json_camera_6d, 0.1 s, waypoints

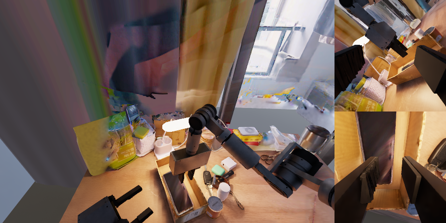R 76 270 656, -5 80 59, 93 -18 32, 32. L -78 281 498, 78 -39 48, 40 91 8, 72. Base. Camera 688, 0 -82 -57
{"right": {"position": [0.076, 0.270, 0.656], "rotation": [-0.366, -0.566, 0.739, 0.930, -0.182, 0.321], "gripper": 0.032}, "left": {"position": [-0.078, 0.281, 0.498], "rotation": [0.473, -0.132, -0.871, 0.401, 0.912, 0.080], "gripper": 0.072}, "base": [0.000, 0.000, 0.000]}

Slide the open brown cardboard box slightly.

{"right": {"position": [0.080, 0.264, 0.654], "rotation": [-0.364, -0.566, 0.740, 0.930, -0.175, 0.324], "gripper": 0.032}, "left": {"position": [-0.078, 0.281, 0.499], "rotation": [0.473, -0.132, -0.871, 0.401, 0.913, 0.080], "gripper": 0.072}, "base": [0.000, 0.000, 0.000]}
